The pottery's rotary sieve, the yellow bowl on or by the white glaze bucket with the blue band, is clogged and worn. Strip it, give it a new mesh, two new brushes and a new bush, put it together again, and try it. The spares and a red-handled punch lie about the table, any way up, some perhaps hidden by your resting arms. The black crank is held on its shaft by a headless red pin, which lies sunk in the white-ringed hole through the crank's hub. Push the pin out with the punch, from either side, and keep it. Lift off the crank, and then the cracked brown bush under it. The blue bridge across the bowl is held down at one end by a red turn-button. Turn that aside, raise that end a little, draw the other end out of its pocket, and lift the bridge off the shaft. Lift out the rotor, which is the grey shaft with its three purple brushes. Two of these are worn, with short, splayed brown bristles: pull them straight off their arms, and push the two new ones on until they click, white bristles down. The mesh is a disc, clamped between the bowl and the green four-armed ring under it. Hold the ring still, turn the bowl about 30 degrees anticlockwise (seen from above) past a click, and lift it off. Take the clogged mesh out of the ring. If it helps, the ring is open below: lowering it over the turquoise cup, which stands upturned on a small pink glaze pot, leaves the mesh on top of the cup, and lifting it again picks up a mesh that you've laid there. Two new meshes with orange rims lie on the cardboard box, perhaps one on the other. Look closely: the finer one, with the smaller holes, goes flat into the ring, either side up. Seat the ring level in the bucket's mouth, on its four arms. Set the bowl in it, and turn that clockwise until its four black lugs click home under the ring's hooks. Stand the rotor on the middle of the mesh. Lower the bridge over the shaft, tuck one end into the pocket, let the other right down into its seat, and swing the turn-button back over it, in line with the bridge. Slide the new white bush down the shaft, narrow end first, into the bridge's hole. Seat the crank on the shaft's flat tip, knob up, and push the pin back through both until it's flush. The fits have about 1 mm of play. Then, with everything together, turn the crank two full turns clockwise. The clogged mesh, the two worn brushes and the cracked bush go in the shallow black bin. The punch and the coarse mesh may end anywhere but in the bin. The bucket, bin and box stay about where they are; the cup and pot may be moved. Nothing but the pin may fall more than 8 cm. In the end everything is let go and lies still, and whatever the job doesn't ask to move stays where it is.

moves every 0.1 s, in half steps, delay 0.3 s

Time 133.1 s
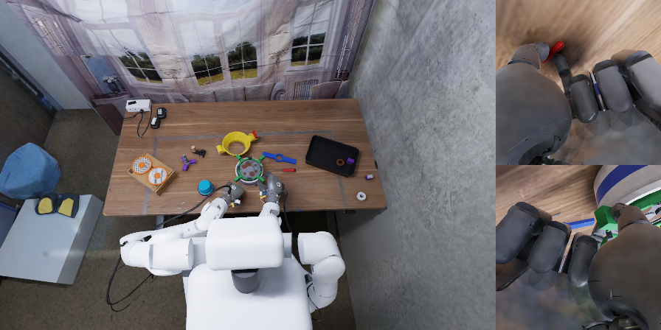C563 R514809396460582541429501429013e556768263 L486830376491600502513500599011e392754301

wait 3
R500488500 L500482500
R500478500 L502464500
R500460502 L504452502
R496448504 L504450506
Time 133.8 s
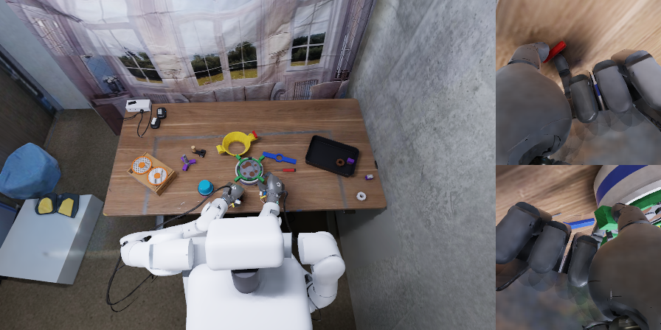C563 R514809395460582541429501429013e556769263 L486830375491600501513500599011e392754301

R492460504 L502468506
R492482504 L500484508
R496496502 L498496504
R496496502 L498496504
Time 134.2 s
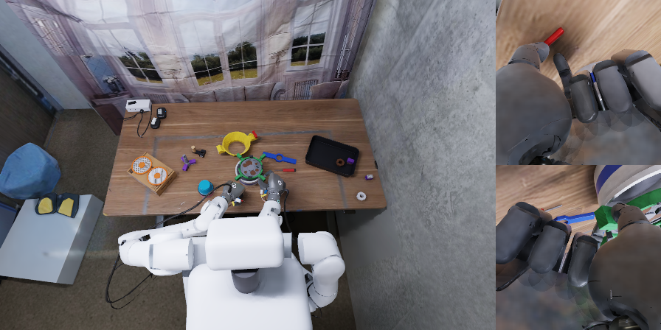C563 R515803395461582541429501430013e557769264 L487823375491600501513500599011e391752302

R496496502 L498496504
R496496502 L498496504
R496496502 L498498504
R498498500
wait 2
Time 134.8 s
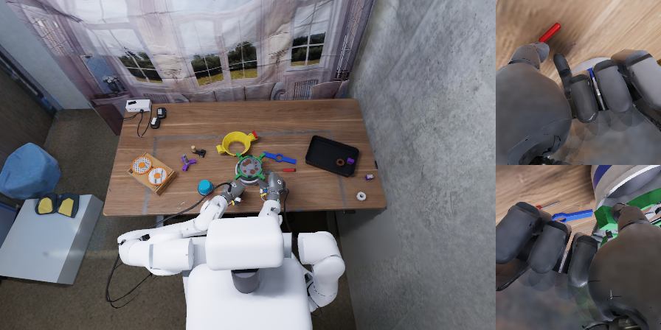C563 R514802395460582541429501430013e557769264 L487821375491600501513500599011e391752302

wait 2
R470498492500490500491
R443496487500478500491
R423494483500472500491
R452492493502482500491
R444492491500482502491
R437496486500478502491
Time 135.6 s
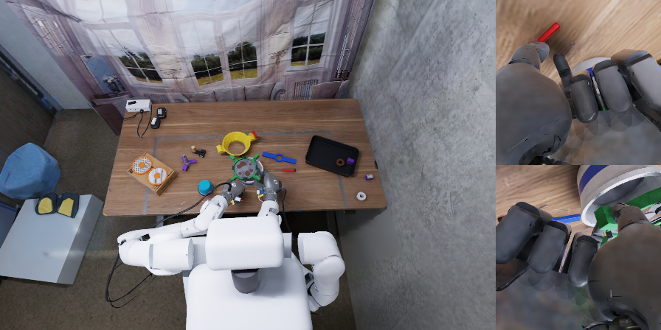C563 R508802394457582537436501423013e559769265 L487821375491600501513500599011e391752302

R452494491502484500491
R482498497500494500491
hold
hold
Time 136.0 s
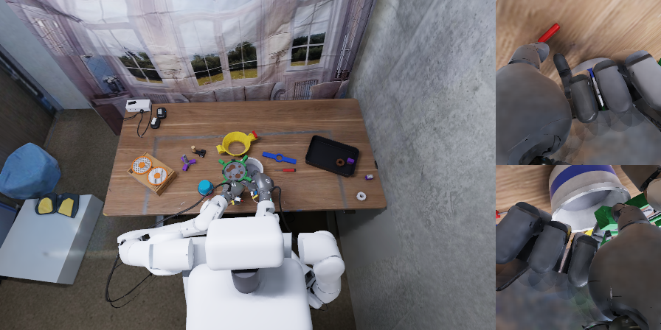C563 R497801391451581532447501416013e562770267 L487821375491600501513500599011e391752302

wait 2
Le508512474
Le517526451
Le524534435
Le530534432
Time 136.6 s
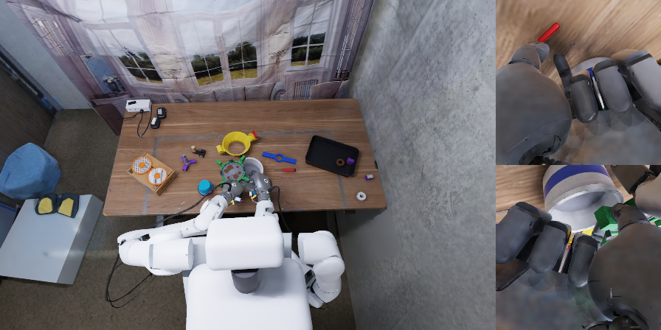C563 R495800391451582531448501415013e562770268 L487821376490600502513500599011e391753301

Le536536428
L496502498e543536424
R496502498 L492504498e549536421
R496502498 L490504497e544528432
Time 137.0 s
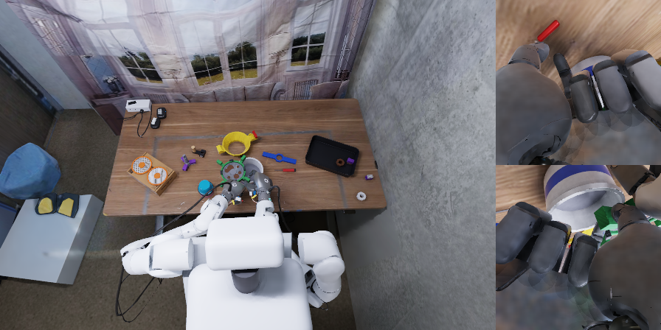C563 R496800392451582531447501415013e562770268 L488821376491600502513499599011e395758292

R492502496 L486506497
R492504494 L482506497
R494502496 L482506499
R496502498 L486506501
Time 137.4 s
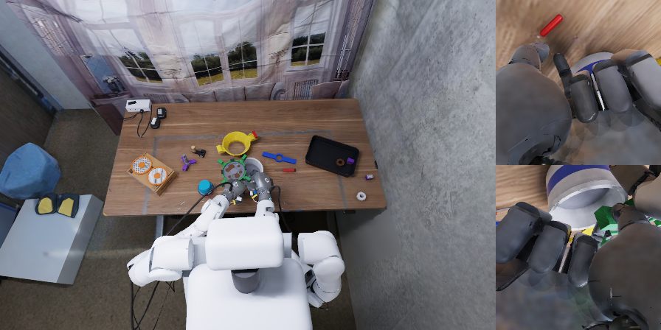C563 R497800392452582532447502415013e562770268 L489821376492600502514499599011e401762284

L490506501
L492504502
L494502502
L496502502
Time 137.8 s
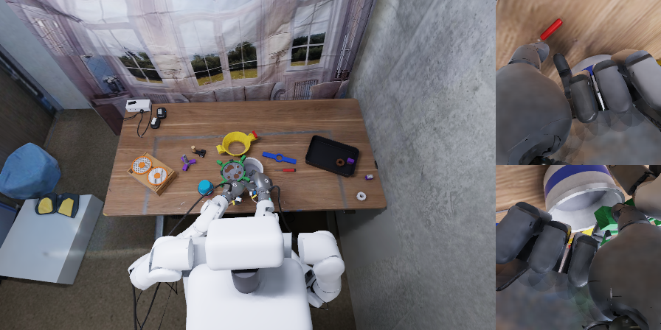C563 R496801392451582531448501415013e562770268 L488821375491600502513500599011e403763281

hold
hold
hold
L495498480
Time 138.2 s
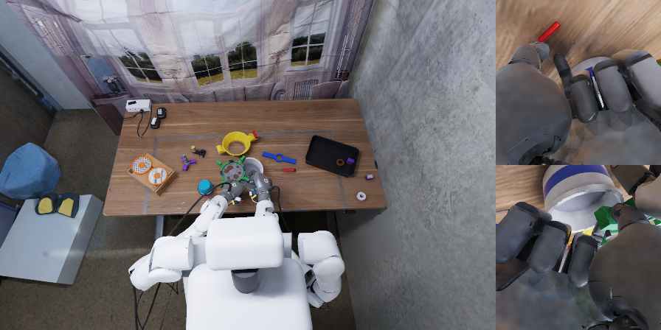C563 R495801391451582531448501415013e562770268 L487821376491600501513500599011e403763280

L492496461
L487496443
R504498502 L482498437
R504498502 L459490449498500500507
R502498502 L440484462498500500507
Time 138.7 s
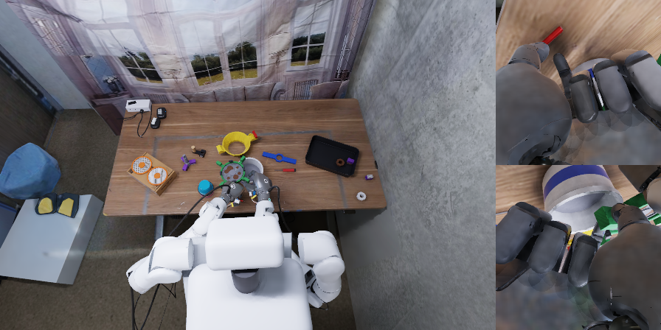C563 R495801391451582530448500415013e562770268 L486820372491600502513499599011e401761277

R502498502 L435480476
L433480484502498502516
L429478488502498502516
L422478489502498502509
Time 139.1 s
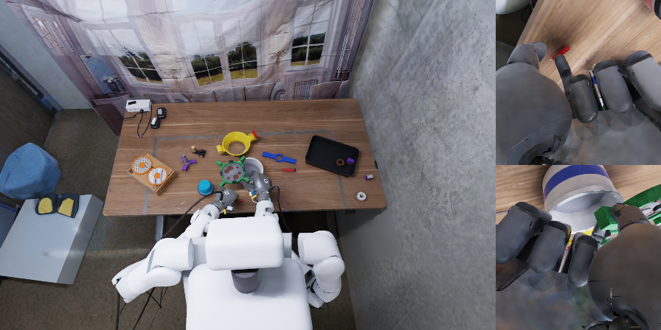C563 R495801391451582530448500415013e562770268 L478818364492600502512499599016e392753271

L448486493
L448486493
L442482491500498500500
L426478494
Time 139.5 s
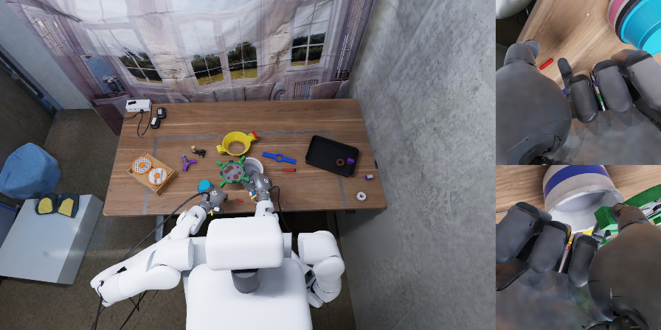C563 R495801391451582530448501415013e562770268 L465813363492600503511498599031e382740268

L450488491
L448490495502498504500e498470462
L440488498504494500500e507480442
L422486503504490500500
